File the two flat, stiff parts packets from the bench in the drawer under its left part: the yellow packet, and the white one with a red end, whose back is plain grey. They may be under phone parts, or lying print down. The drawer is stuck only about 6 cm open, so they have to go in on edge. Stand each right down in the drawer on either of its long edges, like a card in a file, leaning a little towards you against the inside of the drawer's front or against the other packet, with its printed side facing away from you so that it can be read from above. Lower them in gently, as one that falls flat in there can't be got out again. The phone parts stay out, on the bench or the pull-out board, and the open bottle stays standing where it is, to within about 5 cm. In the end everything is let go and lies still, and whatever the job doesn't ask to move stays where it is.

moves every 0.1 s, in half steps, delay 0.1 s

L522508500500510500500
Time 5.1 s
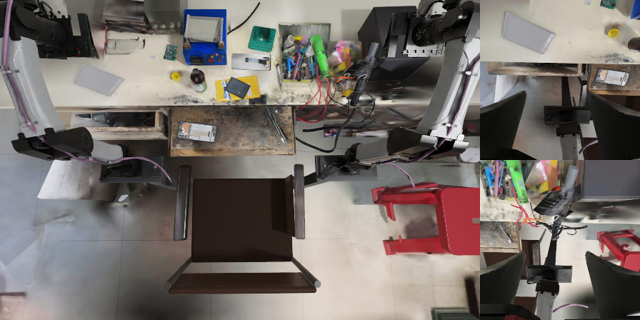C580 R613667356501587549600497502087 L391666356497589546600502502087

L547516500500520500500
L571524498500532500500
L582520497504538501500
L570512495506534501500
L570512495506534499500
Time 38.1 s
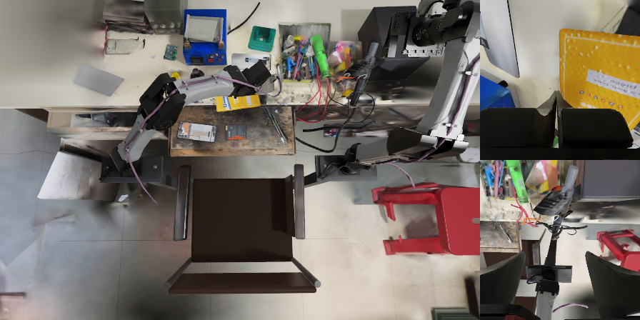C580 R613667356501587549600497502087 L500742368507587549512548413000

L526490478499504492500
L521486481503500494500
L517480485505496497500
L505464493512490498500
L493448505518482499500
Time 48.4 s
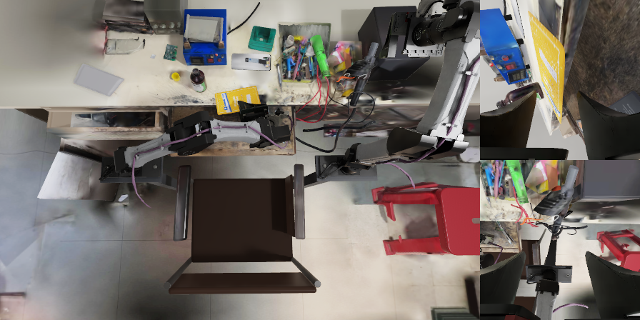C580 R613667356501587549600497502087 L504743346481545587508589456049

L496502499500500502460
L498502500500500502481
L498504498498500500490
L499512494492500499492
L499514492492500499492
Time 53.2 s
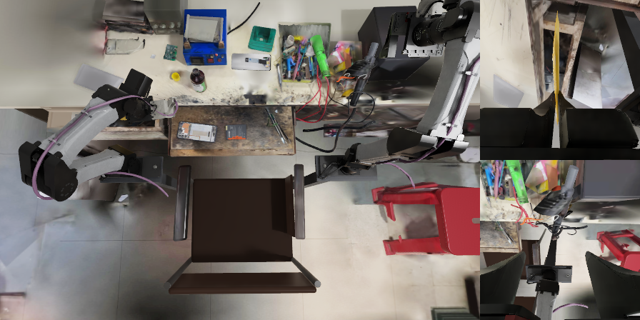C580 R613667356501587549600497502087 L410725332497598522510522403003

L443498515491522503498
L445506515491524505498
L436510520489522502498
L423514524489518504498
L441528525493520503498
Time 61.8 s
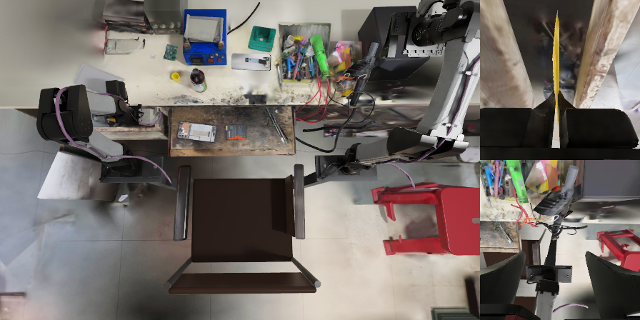C580 R613667356501587549600497502087 L388762340499598519500519402003

L502510466
L501508472
L500508476
L500508476
L500508476
L502508476
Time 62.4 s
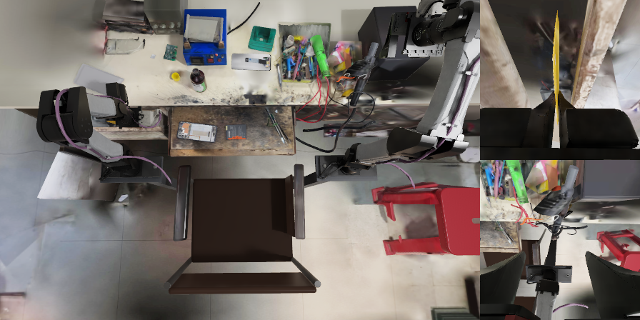C580 R613667356501587549600497502087 L388762338499598518500518402003

L501506482
L502504490
L501502494
L501500496
hold
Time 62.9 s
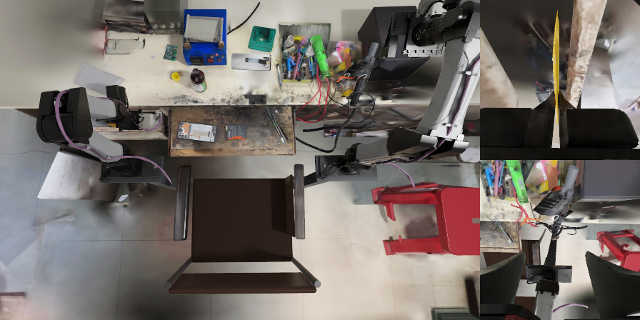C580 R613667356501587549600497502087 L388763335499599516500517401003

hold
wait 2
L502508498
L502516498
L502526498
L503536492492500499498
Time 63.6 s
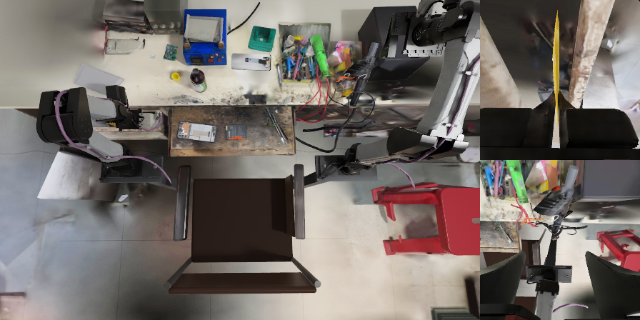C580 R613667356501587549600497502087 L388763336498598519500519402003

L503538492488500498498
L503534496488500500498
L501526506492500501498
L501520504494500501498
L500520502494500501498
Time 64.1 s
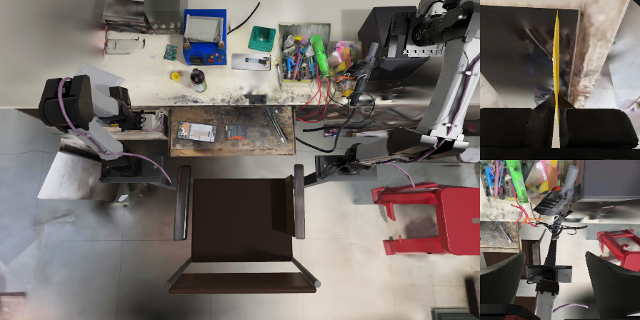C580 R613667356501587549600497502087 L388769336499599515500515401003

L500520502492500501498
L500524500490500500498
L502524500492500501498
L502520498492500501498
L501514496494498501498
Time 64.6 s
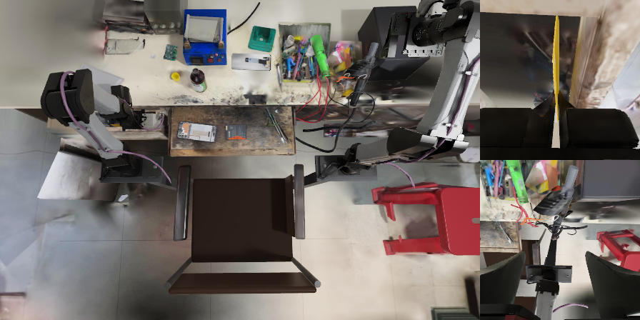C580 R613667356501587549600497502087 L387771337499599513500513401004

L501514496494500501498
L501514496494500501498
L501514496494500501498
L501514496494498501498
L501514496494498501498
L501514496494500501498
L501514496494500501498
L501514496494500501498
L503514496494498501498
L503514496494498501498
L501514496494500501498
L501514496494500501498
L503508496494500501514
L503502496494500501509
L501502494494500501505
L502502490494500501500
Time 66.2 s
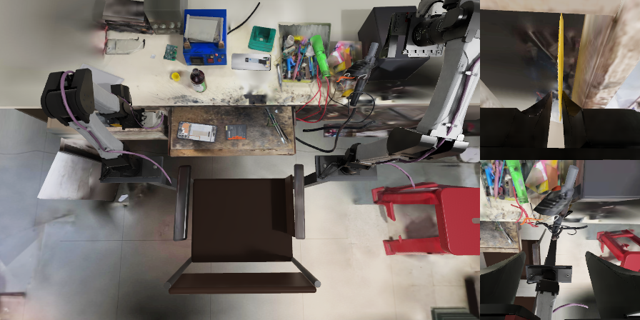C580 R613667356501587549600497502087 L387771338499599513500513401012

L501498492
L502496490
L502490490
L502484490
L502476490
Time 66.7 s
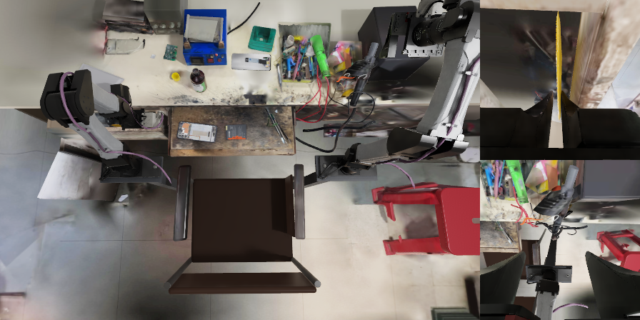C580 R613667356501587549600497502087 L387770337499599512500512401011

L501470494
L500460498
L500454502
L499432508
L498414514
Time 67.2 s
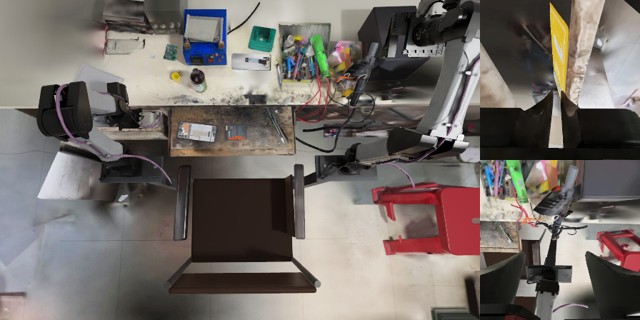C580 R613667356501587549600497502087 L388762334500600509500509400011

L497390520
L497374530510498504500
L496384536512498504500
L496404534512498504500
L496444526508498503500
